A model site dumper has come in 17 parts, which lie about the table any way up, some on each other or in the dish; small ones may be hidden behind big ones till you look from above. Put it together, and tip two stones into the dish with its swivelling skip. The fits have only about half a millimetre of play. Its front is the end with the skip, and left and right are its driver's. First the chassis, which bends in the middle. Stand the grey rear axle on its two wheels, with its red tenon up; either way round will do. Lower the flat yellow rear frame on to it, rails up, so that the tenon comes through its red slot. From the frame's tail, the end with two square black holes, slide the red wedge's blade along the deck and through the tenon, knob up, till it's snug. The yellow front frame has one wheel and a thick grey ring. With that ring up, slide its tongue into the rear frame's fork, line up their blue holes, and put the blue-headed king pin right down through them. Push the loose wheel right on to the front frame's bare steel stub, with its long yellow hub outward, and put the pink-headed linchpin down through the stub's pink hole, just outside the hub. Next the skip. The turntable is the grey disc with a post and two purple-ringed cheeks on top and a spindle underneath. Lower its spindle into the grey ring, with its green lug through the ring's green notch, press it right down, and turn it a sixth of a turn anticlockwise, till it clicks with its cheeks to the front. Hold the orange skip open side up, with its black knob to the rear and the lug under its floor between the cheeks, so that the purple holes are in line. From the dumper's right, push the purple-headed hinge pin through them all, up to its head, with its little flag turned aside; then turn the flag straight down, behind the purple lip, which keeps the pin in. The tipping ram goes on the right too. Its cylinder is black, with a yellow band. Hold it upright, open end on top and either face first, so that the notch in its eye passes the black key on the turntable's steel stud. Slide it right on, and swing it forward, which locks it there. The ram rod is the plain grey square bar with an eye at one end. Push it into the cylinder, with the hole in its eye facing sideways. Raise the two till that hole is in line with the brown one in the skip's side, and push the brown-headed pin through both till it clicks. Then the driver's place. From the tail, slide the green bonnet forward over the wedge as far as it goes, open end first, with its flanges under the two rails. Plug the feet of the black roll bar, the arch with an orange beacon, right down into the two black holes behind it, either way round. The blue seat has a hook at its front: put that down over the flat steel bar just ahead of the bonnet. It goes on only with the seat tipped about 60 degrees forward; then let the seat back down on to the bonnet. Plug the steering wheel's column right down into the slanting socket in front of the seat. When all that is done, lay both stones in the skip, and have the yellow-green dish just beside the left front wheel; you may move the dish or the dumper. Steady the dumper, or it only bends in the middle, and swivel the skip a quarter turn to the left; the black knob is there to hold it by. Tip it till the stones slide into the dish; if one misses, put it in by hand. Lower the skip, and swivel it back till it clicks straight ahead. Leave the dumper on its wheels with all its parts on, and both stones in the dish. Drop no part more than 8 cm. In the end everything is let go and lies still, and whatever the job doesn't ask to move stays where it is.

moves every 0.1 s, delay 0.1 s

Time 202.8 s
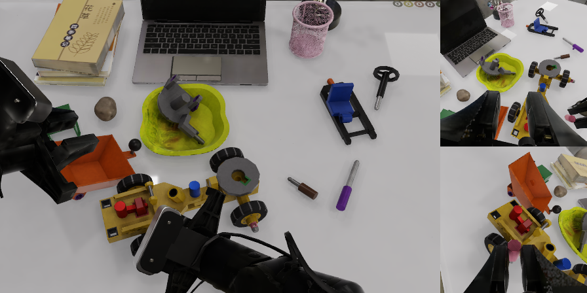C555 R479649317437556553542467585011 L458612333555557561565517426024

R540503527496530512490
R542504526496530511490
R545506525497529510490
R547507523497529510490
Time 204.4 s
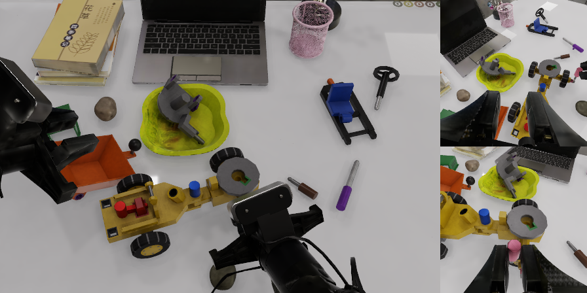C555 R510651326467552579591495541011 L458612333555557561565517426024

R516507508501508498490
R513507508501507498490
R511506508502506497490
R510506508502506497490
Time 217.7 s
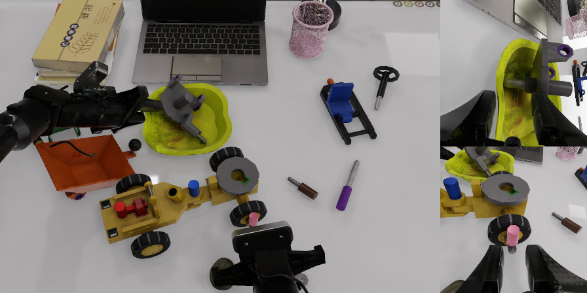C555 R515665323487547587598491519020 L468671388565560546570428495033

L505477495502503497500
L503486497
L501495499
hold
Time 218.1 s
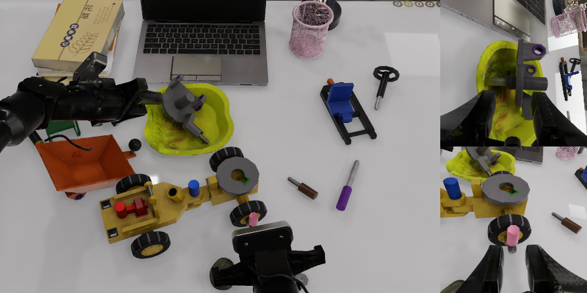C555 R515665323487547587598491519020 L469665387568557546567427491033

hold
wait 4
L504502502
L508504503501500500500
L515507505501501499500
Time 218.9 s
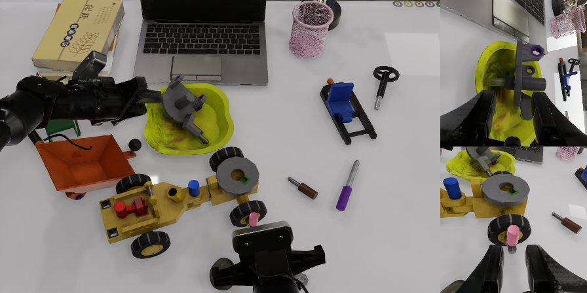C555 R515665323487547587598491519020 L469664387568557546567426491033

L519512508
L521515508501500500500
L519515508
L513511506
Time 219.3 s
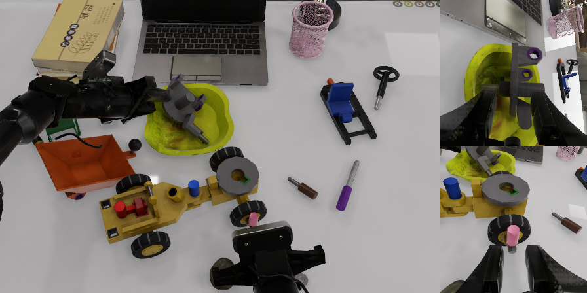C555 R515665323487547587598491519020 L474666389569555546566426490033

L508508505
L505505503
L503504502
L503503501500500500467
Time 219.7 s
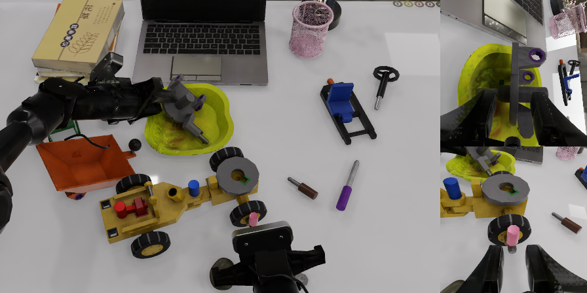C555 R515665323487547587598491519020 L476668391569555546566426490033

L503503501500500500467
L503504501500500500480
L502504500500500501493
L502503500500500501493
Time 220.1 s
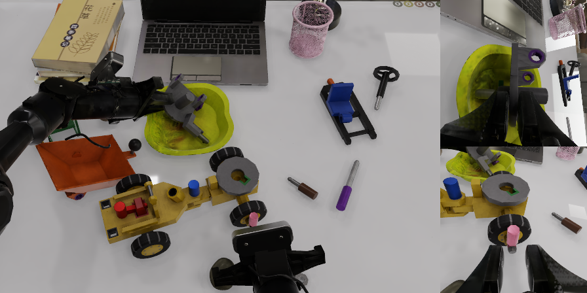C555 R515665323487547587598491519020 L476668391569555546566425490008

L502503500500500501493
L501503500
L500503499
L500493499
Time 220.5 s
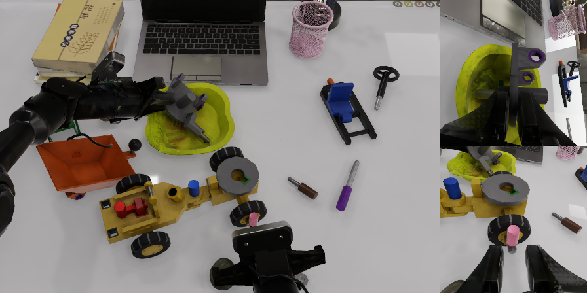C555 R515665323487547587598491519020 L476668391569555547566425490008

L500484499
L499477499
L499470499
L499472499
L500473499
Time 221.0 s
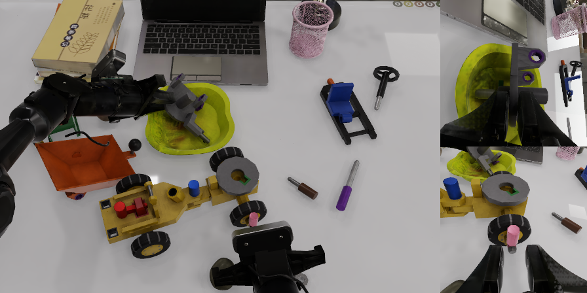C555 R515665323487547587598491519020 L476667391568558545567426492008

L500476500503500498493
L499479501503500498493
L499480501503500498493
L499480501503500498493
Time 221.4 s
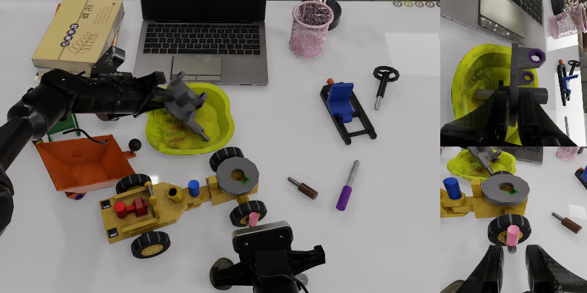C555 R515665323487547587598491519020 L476665391568558545567426492008

L499483501
L500488501
L500494501
hold
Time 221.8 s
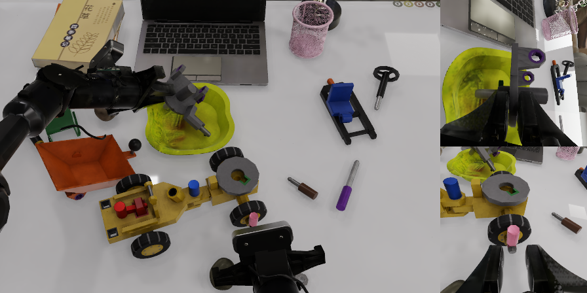C555 R515665323487547587598491519020 L477661390569556546566426490008

hold
hold
R497497498500498501500
R495494495501497501500
R488489490501494503524
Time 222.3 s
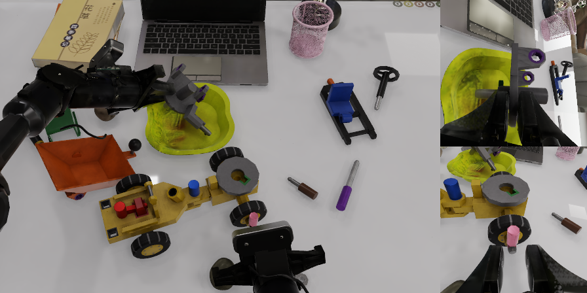C555 R515664323486547587598492520020 L477660391569555546566426490008

R481486485500491504524
R478486489497489503512
R477488493494488502500
R477489502492488501500
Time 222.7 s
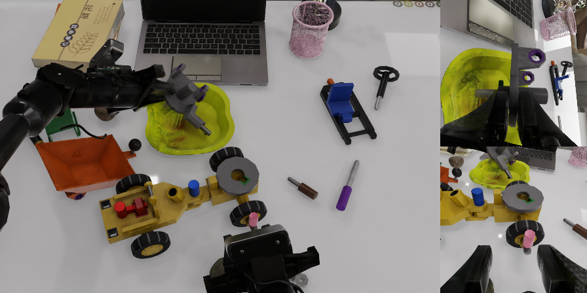C555 R509660319477546586596495528044 L477660391569555546566426490008

R477487509491488502500
R477482513492487502500
R476477514493485502500
R476469513496482502500
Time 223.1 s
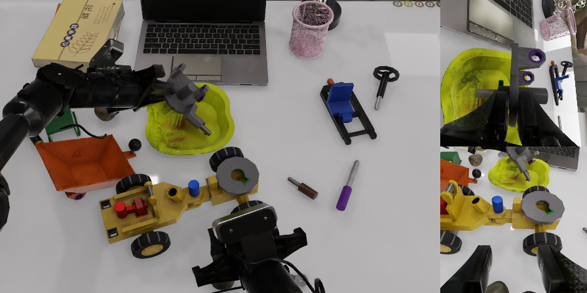C555 R503655322467553578592500539044 L477660391569555546566426490008

R477463512498480502500
R482470507499484502500
R483467505501484503500 L500498498
R484463504502483504500 L501496497
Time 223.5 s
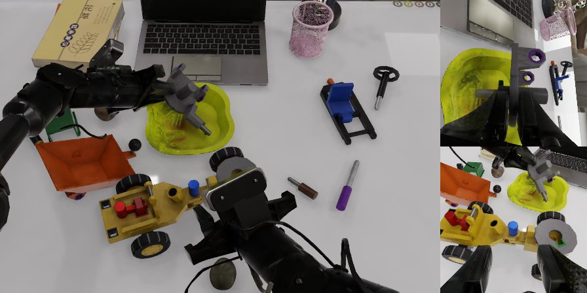C555 R498646327454553571585502553044 L477660391569555546566426490008

R485462503502483504500 L501494496
R487461501504480502500 L504483487499501500493
R489462498505478500500 L508473479499502499493
R492471495504477499500 L510468471498503499493
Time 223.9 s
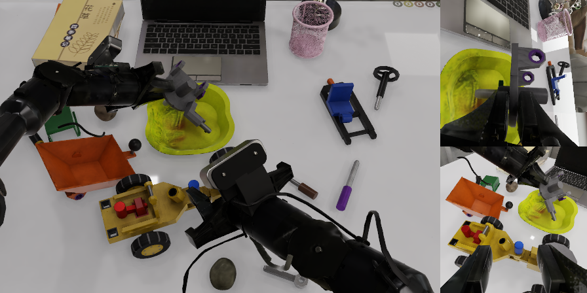C555 R496634330441549565573498568044 L477655389570554547565425490008

R493481491501478500500 L512468467499504500493
R494488489499480500500 L513473465498505500493
R495490486498480501500 L513481461497505500493
R495491485498480501500 L511486459497504500493
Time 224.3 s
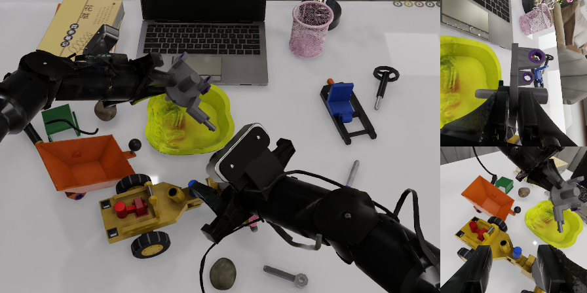C555 R497631330434550556561493579044 L480643380572553545564424487008

R496492484498479501500 L511489458497504500493
R496491482499479502500 L511492457497504499493
R497490481499479503500 L510495456497504498493
R496490480498479504500 L509497455497504498493
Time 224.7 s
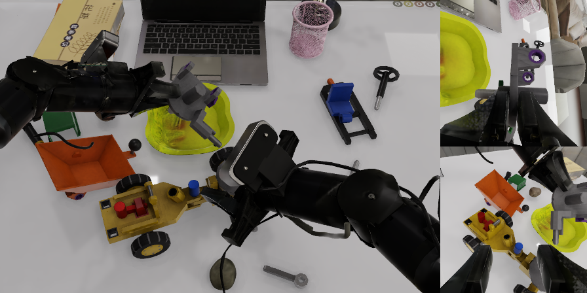C555 R499631328428552546547488588044 L483636367574553541562423486008

R494489483497483506500 L507503469498503500493
R494488483498483507500 L506505470498503500493
R496487482498482508500 L505507466497503500493
R497485480498480508500 L505508459496504499493
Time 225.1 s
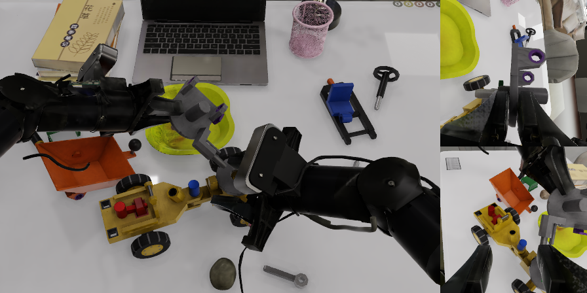C555 R502630325424553536533484593044 L484632355577551538560422484008

R494485482497484509500 L505509471497503500493
R494483481497485510500 L504511470497503500493
R496482480498484511500 L503514466496503500493
R497480479498482511500 L503515459495503500493
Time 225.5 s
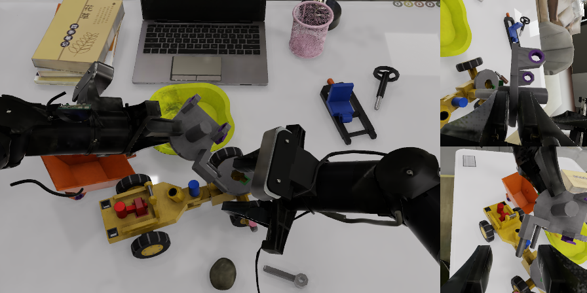C555 R504629323420553528521481596044 L485629343579550536558421482008

R494481481497485511500 L504515471496502500493
R492482483496487511500 L503516474496502500493
R492484485496489511500 L501519477495502501493
R492484485496490511500 L501520476495502501493
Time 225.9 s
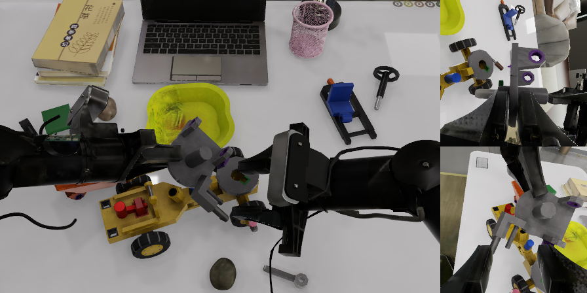C555 R506627321417552522512479597044 L485628332580548534556420481008

R491484486495491511500 L502520479495502501493
R490484486495492511500 L502520483495502501493
R490484487495492511500 L502520488495502501493
R490484487494493511500 L502521491494502502493
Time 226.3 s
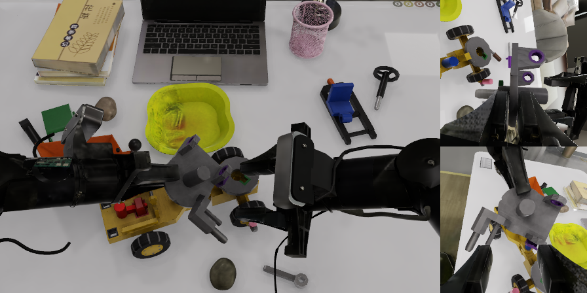C555 R507627320417552520509477597044 L485628325581548533555419480008

R490484488494493511500 L503521492494502502493
R489485488494493511500 L503521491494502502493
R489485488494493511500 L502522490494502502493
R489485488494494511500 L502522490494501502493
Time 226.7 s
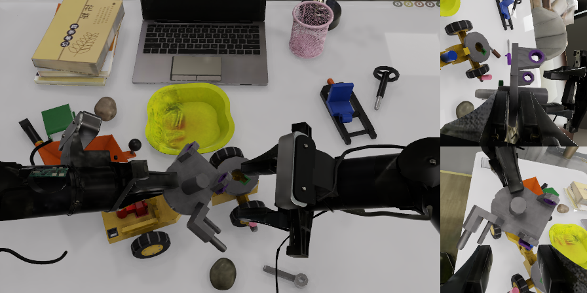C555 R507627320416552519508478597044 L484628322582547533555419479008

R489485489494494511500 L503522493494501502493
R491487491496495509500 L503521497494501502493
R493490492497496507500 L503521500494501502493
R496494494498498504500 L503521500494501502493
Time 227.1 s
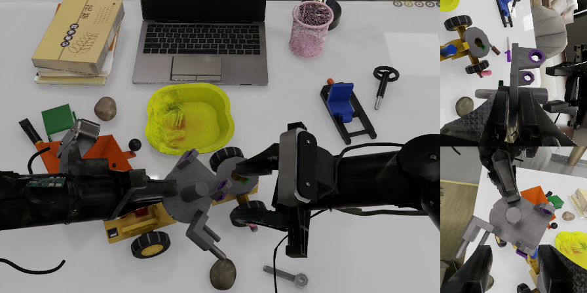C555 R505624318413546514506482598044 L484628320582547533555419479008

R498497496 L503521500494501502493
R499499498 L503521500494501502493
L503519501495501502493
L502515501496501501493
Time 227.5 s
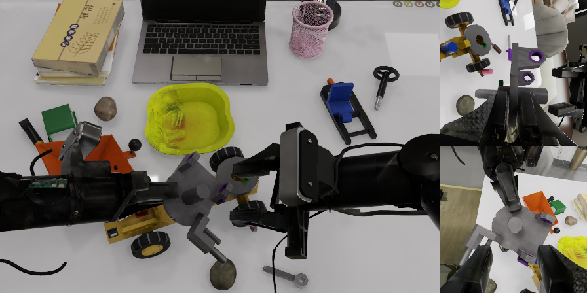C555 R504623317411544512505483598044 L485630320582548531555419481008

L501509501
L500503500
hold
hold
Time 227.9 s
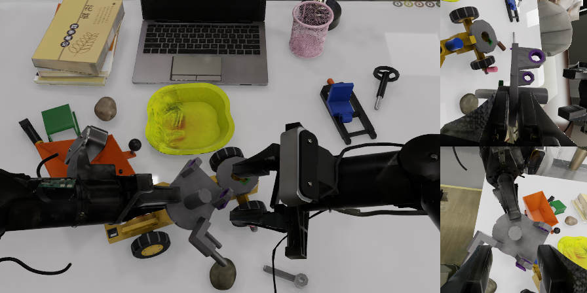C555 R504623317411544512505483598044 L485633320581550530556419483008

hold
R497502500500499501500
R493505501
R487509503499498502500
R483513505498498502500
R487511505
R488510505
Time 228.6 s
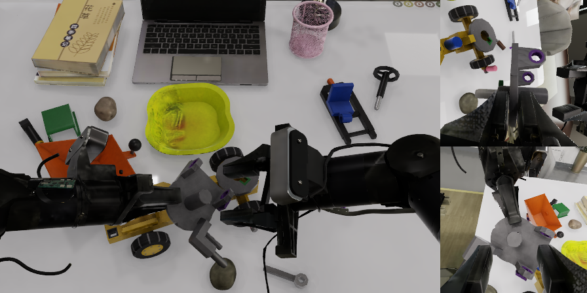C555 R501625318410542510504485599044 L485633320582550529556419483008

R488508503
R489507502
R490506502
R491506501
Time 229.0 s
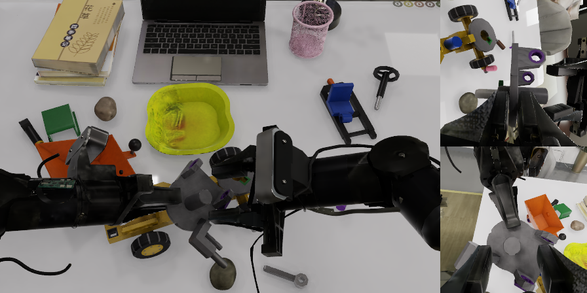C555 R497627319410542510504485599044 L485633320582550529556419483008

R491506501
R492505501
R493505501
R493505500
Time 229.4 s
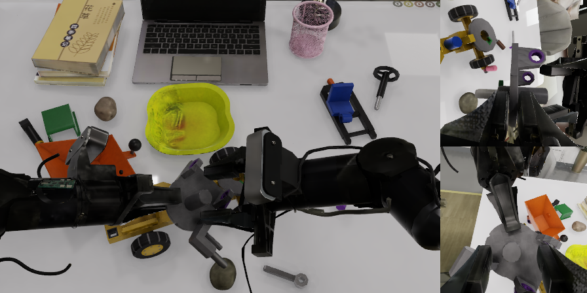C555 R495628319410542510504486599044 L485633320582550529556419483008

R495503500
R497502500
R498502499
R498501499
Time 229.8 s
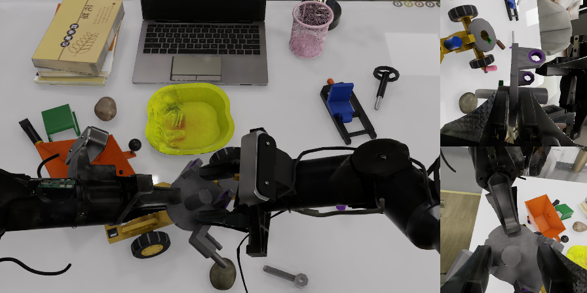C555 R494629320410542510505486599044 L485633320582550529556419483008

R499501499
hold
hold
hold
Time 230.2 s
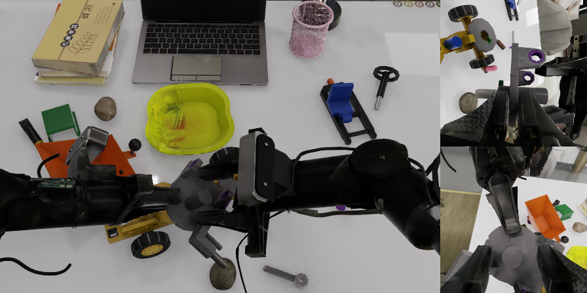C555 R493629320410542510504485599044 L485633320582550529556419483008

R500501500500500500460
R500501500500500500460
R500501500500500500472
R500501500500500500481
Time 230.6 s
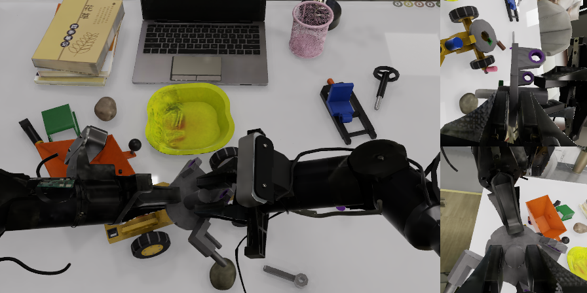C555 R493629319410542510504485599020 L485633320582550529556419483008

R500500500500500500481
R500500500500500500481
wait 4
L500500500500500500514
L500500500500500500514
L500500500500500500511
hold
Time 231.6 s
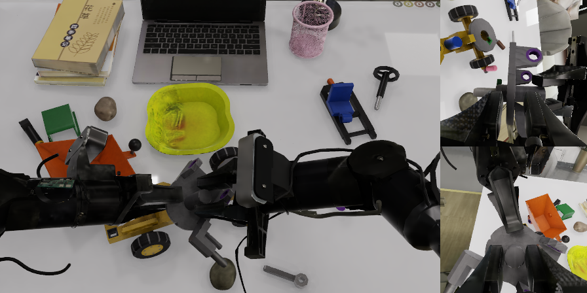C555 R493630319410542510504485599020 L485633320582550529556419483020

R500498499
R500498499
R500498499
R500498499
R500498500
hold
L494497499
L489494497
L485492494
L485494492
L486497492
